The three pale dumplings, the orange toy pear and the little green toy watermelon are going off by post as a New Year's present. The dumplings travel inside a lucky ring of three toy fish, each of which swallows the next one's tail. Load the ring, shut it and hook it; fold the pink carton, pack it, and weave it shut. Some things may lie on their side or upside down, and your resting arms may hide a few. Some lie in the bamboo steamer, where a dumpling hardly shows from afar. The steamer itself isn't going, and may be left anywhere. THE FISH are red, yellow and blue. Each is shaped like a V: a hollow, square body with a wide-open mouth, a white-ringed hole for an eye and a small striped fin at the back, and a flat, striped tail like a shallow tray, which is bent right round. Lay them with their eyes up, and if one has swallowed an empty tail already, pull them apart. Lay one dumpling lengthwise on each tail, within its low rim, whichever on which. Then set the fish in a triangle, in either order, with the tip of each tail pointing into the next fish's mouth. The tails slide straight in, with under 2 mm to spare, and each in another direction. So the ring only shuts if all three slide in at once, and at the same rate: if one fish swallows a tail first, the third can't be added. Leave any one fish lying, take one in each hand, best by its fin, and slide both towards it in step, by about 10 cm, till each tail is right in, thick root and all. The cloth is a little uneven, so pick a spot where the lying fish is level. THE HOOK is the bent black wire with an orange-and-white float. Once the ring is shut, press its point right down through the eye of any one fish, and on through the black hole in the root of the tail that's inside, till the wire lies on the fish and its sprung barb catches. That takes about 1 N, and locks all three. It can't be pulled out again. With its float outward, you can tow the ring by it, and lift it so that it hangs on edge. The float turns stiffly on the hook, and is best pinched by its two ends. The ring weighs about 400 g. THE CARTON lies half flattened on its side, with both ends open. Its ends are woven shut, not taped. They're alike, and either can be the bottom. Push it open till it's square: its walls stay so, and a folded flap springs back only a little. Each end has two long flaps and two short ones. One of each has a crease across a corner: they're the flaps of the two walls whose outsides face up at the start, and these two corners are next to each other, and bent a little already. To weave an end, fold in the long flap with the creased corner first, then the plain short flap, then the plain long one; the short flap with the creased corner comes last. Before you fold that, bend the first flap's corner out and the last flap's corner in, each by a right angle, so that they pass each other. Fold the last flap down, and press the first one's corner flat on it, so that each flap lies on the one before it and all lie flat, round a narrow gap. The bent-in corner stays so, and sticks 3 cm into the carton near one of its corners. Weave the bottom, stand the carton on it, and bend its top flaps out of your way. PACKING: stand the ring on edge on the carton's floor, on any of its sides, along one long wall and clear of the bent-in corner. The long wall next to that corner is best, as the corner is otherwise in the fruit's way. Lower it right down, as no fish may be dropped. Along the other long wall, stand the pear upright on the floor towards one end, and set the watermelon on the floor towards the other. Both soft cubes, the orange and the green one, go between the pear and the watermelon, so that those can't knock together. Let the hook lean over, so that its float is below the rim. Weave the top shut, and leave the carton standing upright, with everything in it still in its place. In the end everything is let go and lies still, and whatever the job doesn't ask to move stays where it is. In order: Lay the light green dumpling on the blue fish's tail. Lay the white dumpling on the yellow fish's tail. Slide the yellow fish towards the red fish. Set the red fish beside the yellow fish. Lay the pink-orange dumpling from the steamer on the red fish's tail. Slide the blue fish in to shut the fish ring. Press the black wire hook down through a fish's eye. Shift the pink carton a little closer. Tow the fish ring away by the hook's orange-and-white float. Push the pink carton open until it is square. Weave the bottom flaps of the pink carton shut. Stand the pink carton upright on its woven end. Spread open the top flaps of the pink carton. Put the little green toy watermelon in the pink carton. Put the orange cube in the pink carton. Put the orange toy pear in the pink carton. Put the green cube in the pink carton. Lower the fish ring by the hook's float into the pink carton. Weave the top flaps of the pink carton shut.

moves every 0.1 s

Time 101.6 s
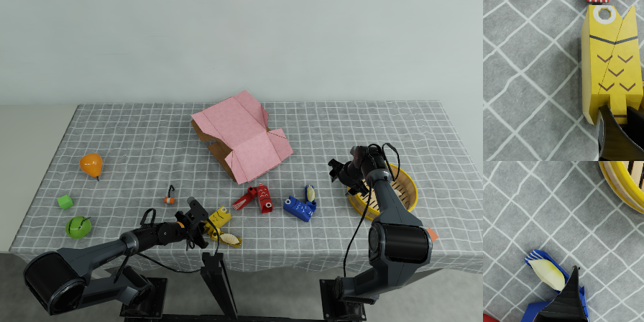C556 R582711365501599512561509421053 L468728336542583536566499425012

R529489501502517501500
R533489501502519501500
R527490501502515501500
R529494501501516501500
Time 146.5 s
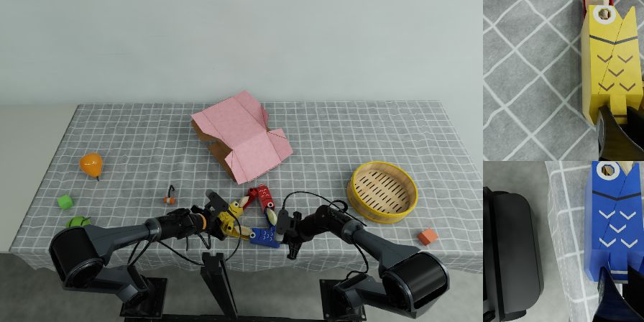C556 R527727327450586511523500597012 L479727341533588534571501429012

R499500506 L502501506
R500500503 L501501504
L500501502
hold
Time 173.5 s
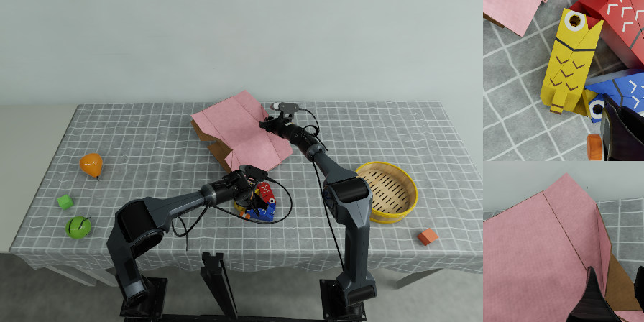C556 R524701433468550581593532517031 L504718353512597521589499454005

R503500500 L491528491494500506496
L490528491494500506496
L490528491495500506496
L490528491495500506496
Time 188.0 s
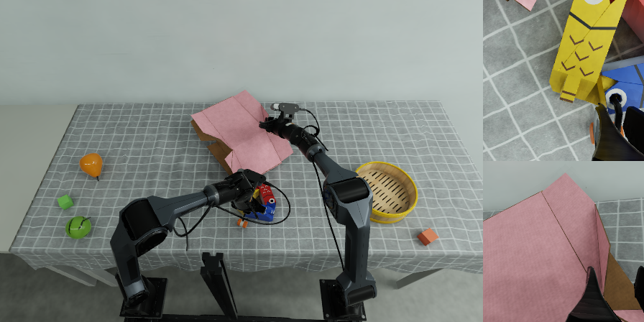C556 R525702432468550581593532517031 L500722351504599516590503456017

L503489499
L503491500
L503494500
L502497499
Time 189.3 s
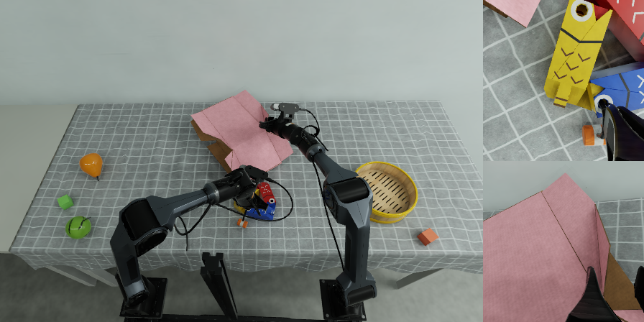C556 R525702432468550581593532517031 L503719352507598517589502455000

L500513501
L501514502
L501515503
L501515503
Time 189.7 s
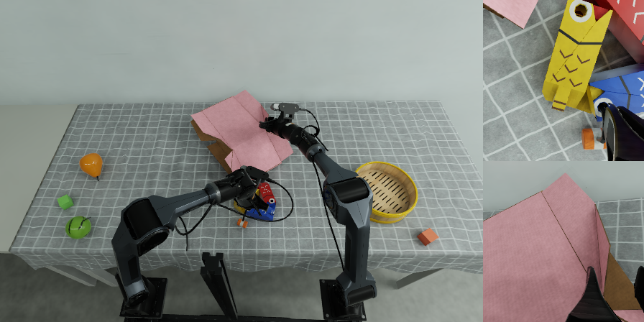C556 R525702432468550581593532517031 L503721352507598517589502455000

L501514504
L501513504
L501514504
L501514504
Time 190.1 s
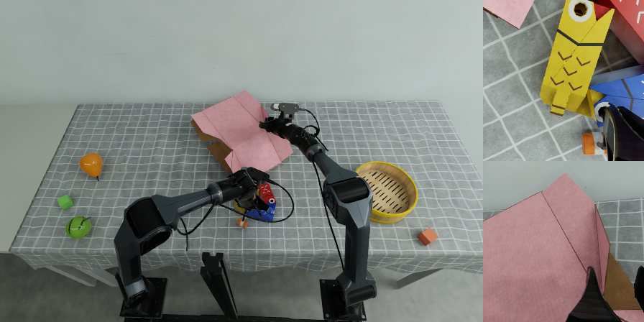C556 R525702432468550581593532517031 L504723353506598516589502455000

L501515504
L500516503
L499514502
L498512501
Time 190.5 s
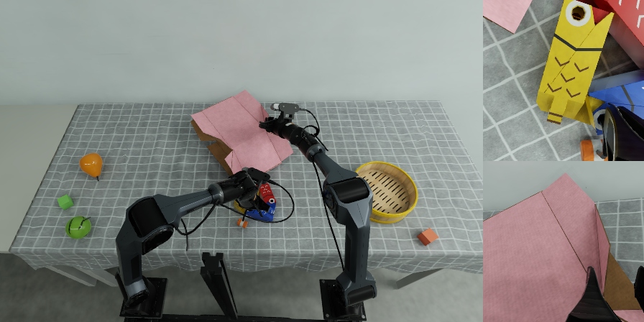C556 R525702432468550581593532517031 L505724353507598517589501455000

L498511501
L498510501
L498510501
L498510501
L498510501
L498510501
L498509500
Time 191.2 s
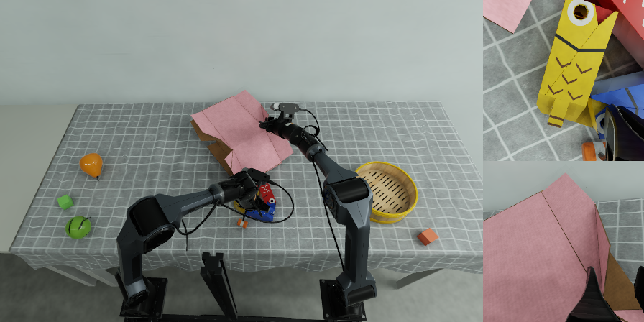C556 R525702432468550581593532517031 L504726354507598517589501455000

L499506500
L499503500
L499503499
L499503499
L499503499
L499503500
L499503500
L499503500
L499503500
L499503499
L499503499
L498493498
L498483497
L492482487496500502540
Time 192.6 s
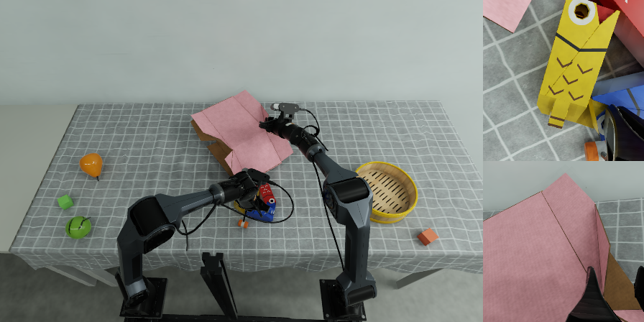C556 R525702432468550581593532517031 L504725353506599516589502455005

L489483480495500503540
L488484477494500502540
L493487483496500501523
L494490483497501501510
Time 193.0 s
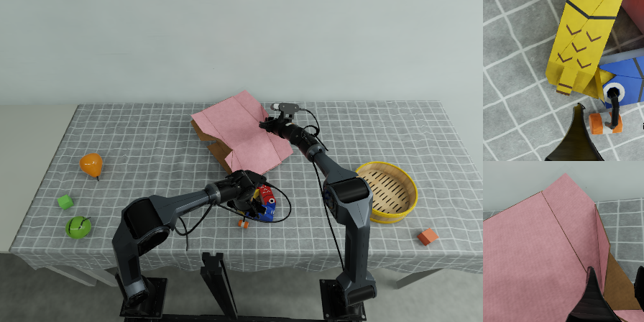C556 R525702432468550581593532517031 L500723349503599511590502456052

L495491484497501501500
L494491483497501501500
L495491485497501501500
L495491486497501501500
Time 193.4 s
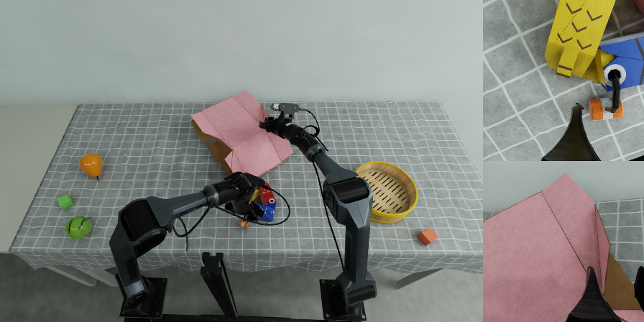C556 R525702432468550581593532517031 L499722345501600508590502456053

L496492487
L496492486498501501500
L496492487
L497491490
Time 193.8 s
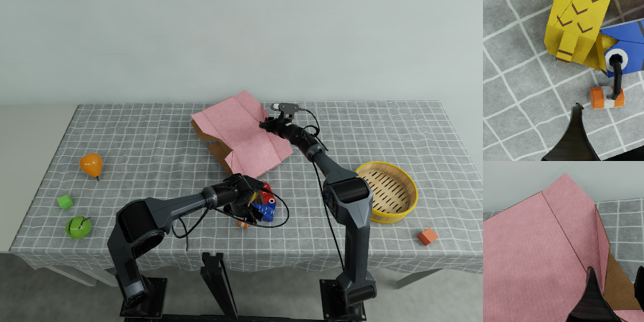C556 R525702432468550581593532517031 L497722343500600506589503455053

L498492493
L499492495
L500492495
L500492495
L500492495
L500492495
L500492495
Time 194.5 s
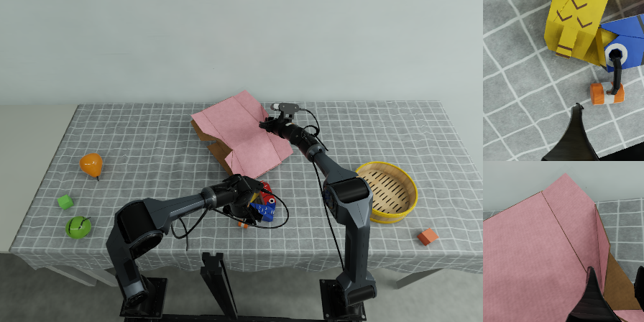C556 R525702432468550581593532517031 L497721342500600506589503455053

L500494496
L500496498
L500498500
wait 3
R499497507 L503511499502494498500
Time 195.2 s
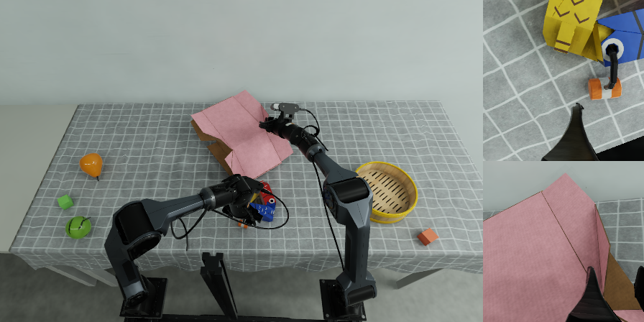C556 R525701433468550581593532517031 L497721341500600506589503455053

R499494512501500499500 L505522498504490498500
R499494512 L505522499505489498500
R497503513 L506522502505492498500
R496511514 L505522505504495499500
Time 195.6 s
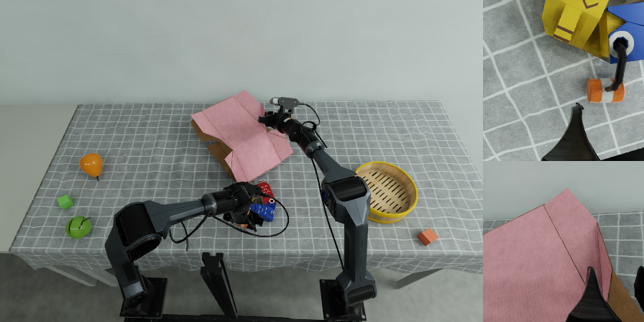C556 R524698437469547582593531517031 L498726339501600509594502465053

R495513514 L504523505503497499500
R496513512 L503521504502498500500
R497510509 L502517503
R497509508 L502515503
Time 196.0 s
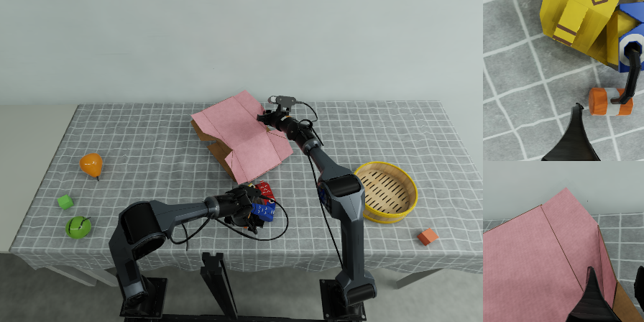C556 R523700440469548582594531517031 L498731340502599510595502467053

R497509507 L502514503
R497510507 L502515504
R497510506 L501513503
R498509503498499499469 L501512503
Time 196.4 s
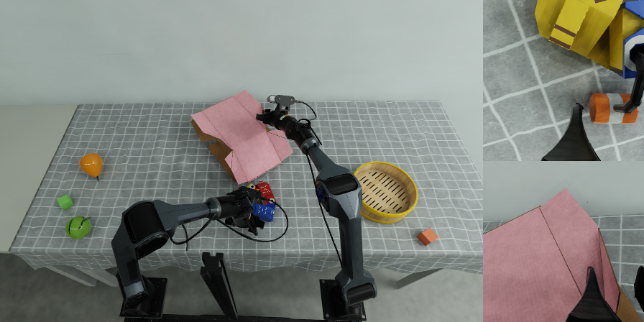C556 R522702442469548582594531517024 L498733340502599510595502467053

R498507502498499499469 L500512503
R499506501499500499483 L501510503501500500460
R499505501 L500508503501500500460
R499505500 L500507503501500500460
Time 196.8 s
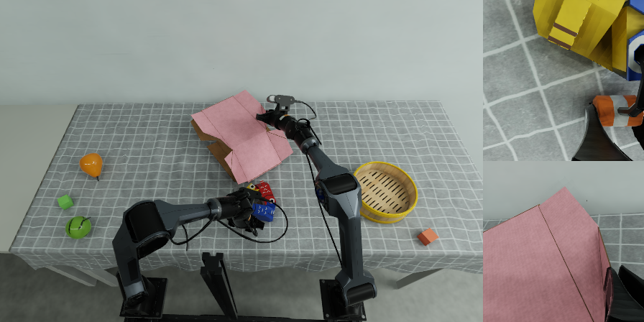C556 R522702443470549582594531517002 L499735340502599510595501468032

R499505500 L500506503501500501469
R499505501 L500506503501500501469
R500505501 L500506503501500501469
R500505501 L500506503
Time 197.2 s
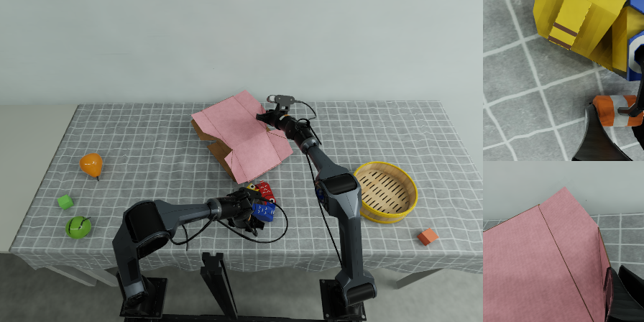C556 R523702443470549582594530517002 L499735340502599511595501468032

R499505500 L500506503
R499505500 L500506503
R499505500 L500505503
R499505501 L500505503
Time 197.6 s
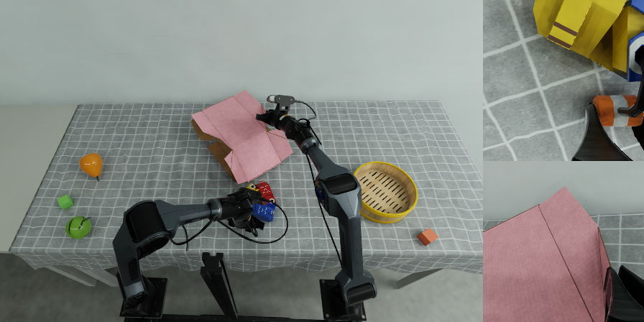C556 R523702443470549582594530517002 L499735340502599511595502468032

R499505501 L500504503
R499505500 L500504502
R499505500 L500504502
R499505500 L500504502
R499504501 L500504502
R499505501 L500504502
R500505501 L500504502
R500505501 L500503502
R500504501 L500503501
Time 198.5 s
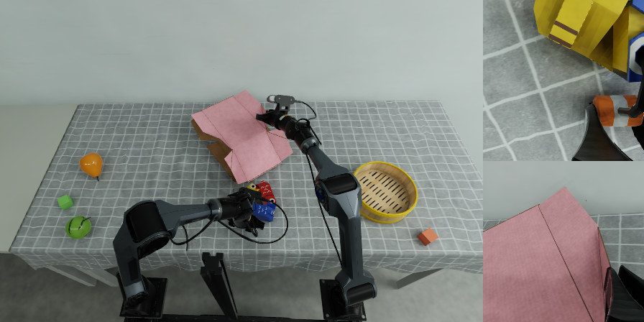C556 R523702443470549582594530517002 L499735340502599512595502468032

R499504500 L500503501
R499504500 L500503501
R499504500 L500503501
R500504501 L500503501
R499505501 L500503501
R499504500 L500503501
R499504500 L500503501
R500505501 L500503501
R500504501 L494501499499506500490
R500504500 L488499497498511500490
R499504500 L482498496498516501490
R499504500 L478497495497517501490
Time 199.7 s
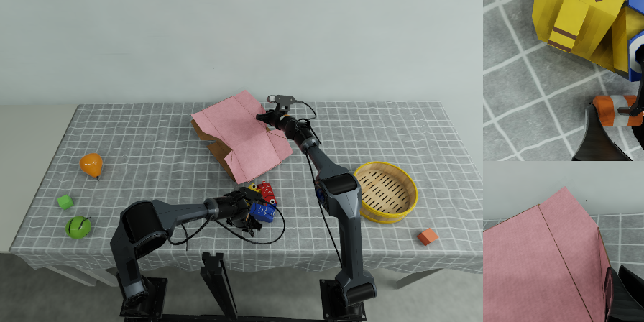C556 R523702443470549582594530517002 L497735341504599512589502455032

R499504501 L472496493496517502490
R499504501 L468495492495517503490
R499504500 L465495493495520503490
R499504500 L463495493495522503490
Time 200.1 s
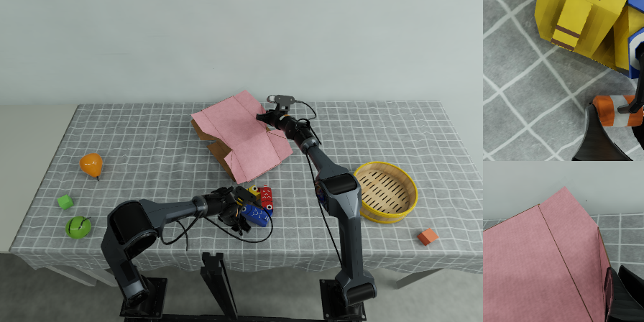C556 R523702443470549582594530517002 L489734342506599509577501437032

R500504501 L458497493495523504490
R500504501 L456497493494523505490
R500504501 L454497495494522505490
R499504500 L453496495494521504490
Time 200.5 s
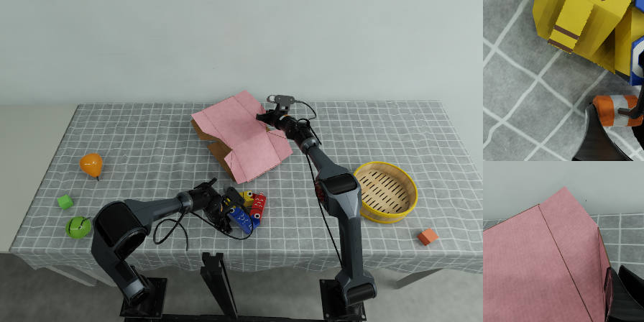C556 R523702443470549582594530517002 L477735343503600505559502419031

R499504500 L452495495495519504490
R499504500 L451494495496516503490
R499504500 L464494494496511502490
R499505501 L465494495496510501490
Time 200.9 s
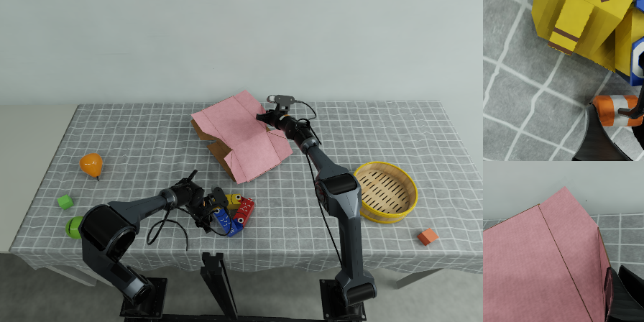C556 R523702443470549582594530517002 L463734345501600502544501410031

R499504501 L462494497497510501490
R500504501 L468495496497508501490
R500504500 L466495497497509501490
R499504500 L463495499497510501490
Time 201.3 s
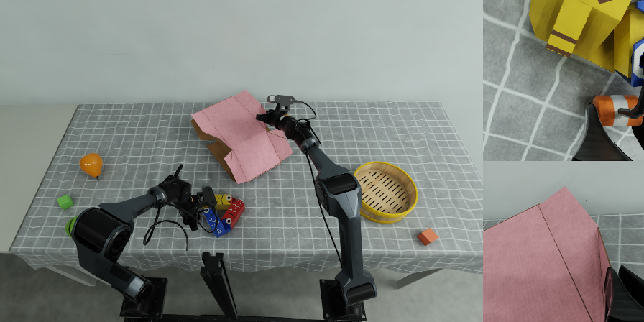C556 R523702443470549582594530517002 L453734347500600501536501407031

R499505500 L470494498497508500490
R494496500501497495499 L468494498497508500490
R490487500502494490499 L464494500498509500490
R490487499502495490499 L471494499498508500490
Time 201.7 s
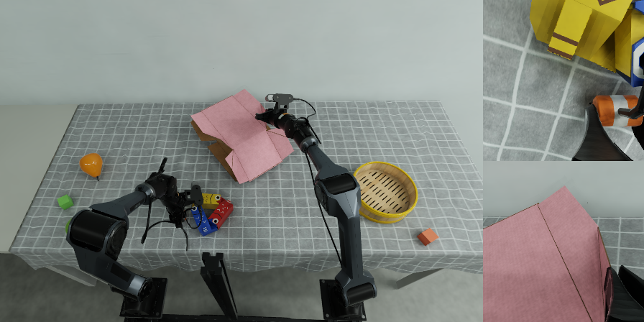C556 R522700443470549582595524520002 L442734350499600500527500404031

R486488496502491490499 L469494499498509500490
R482492495502488490499 L466494501498509501490
R484495495502489492499 L472494500498508500490
R480499493502487491499 L469494502498505500490
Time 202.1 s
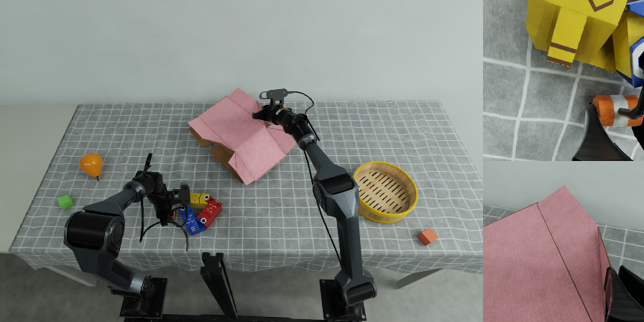C556 R518696443467550580594514530002 L432734351498600499519499402031

R477503491503485490499 L466494505499504500490
R480504492502487492499 L472495504
R478505490502487492499 L470495505499503500490
R477505489503486491499 L466494507499503501490
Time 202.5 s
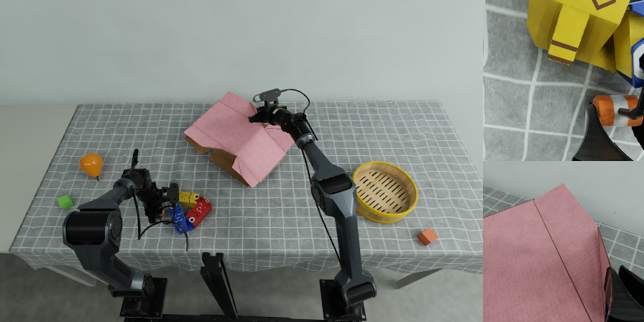C556 R513696441461550577590504543002 L422734353498600498517498401031

R481504491503488493499 L472494506
R479504489504487493499 L470494507
R478504488504486492499 L466494508499503500490
R481504489503488494499 L472494506
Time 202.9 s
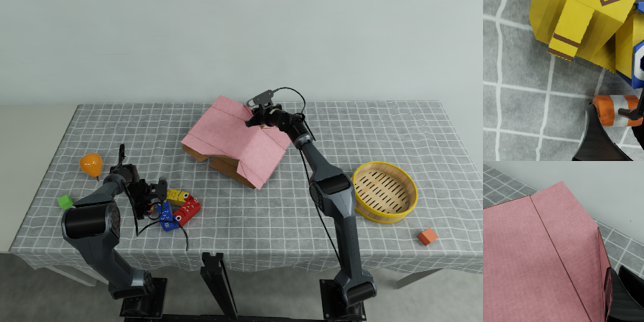C556 R508696438455550574584494554002 L412734357497600498515498401031

R480505487503487493499 L470494507
R478504486504486493499 L466494509499503501490
R482505488503489495499 L472494507
R480505486504488495499 L470494509
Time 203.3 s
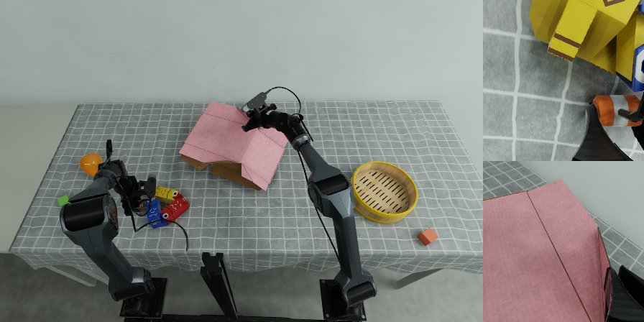C556 R503696436450549571576485564002 L402734360496600497513497401031

R479505484505487494499 L466495510500502501490
R483506486504489495499 L472494508
R482504484505488495499 L471495509
R481502481506487495499 L471495509500502500490
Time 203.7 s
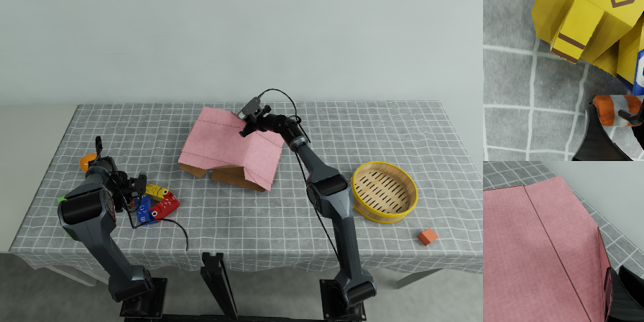C556 R498698432445549568567477571002 L393734363495600497512498401031

R479503479508485494499 L468495511500503500490
R479504478508485495499 L469496510
R484503484505489497499 L478496506
R487504486504491498499 L482497505500501500490
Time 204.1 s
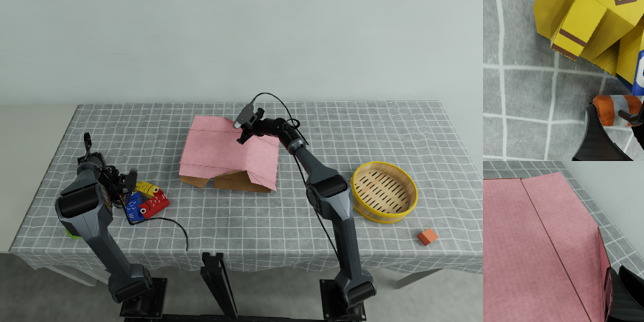C556 R493699428439547564555467577002 L384734367495600497510498400031

R489505487504492498499 L483497504
R489506487504492498499 L483497505499501501490
R489505488503493499499 L484498504
R491505490503495499499 L489498502
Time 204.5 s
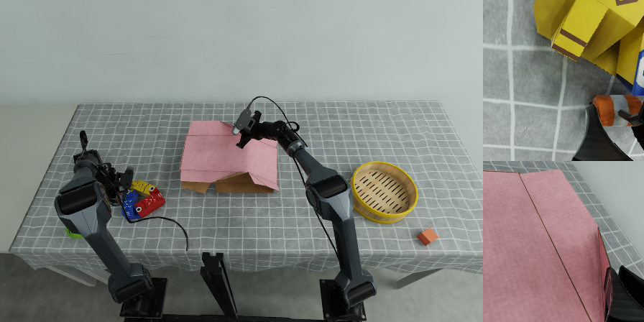C556 R491701425435546561548463579002 L381734369494600496509497400031

R492505491502496500499 L493498500
R493505492502496500499 L495498499
R493505492502496500499 L496498499
R493505492502496500499 L496498499
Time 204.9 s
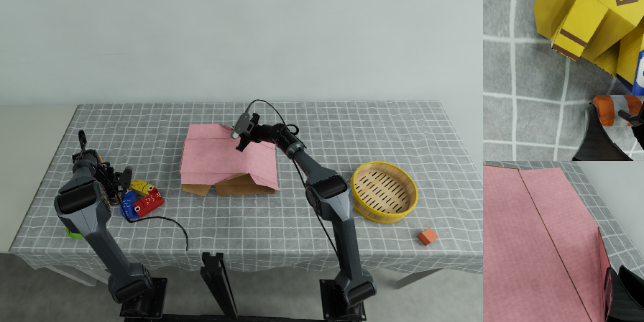C556 R490703423434545560545460580002 L380734369494600496509497400031

R494504494501497501499 L498498499
R495501495 L499498499
R496500496 L499498499
R497501496 L499498499
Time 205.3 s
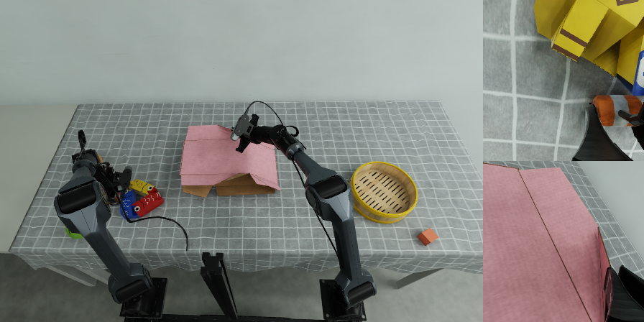C556 R489703423433544560543458580002 L379734369494600496509497400031

R497501496 L499498499
R497501496 L499498499
R497500496 L499498499
R497501496
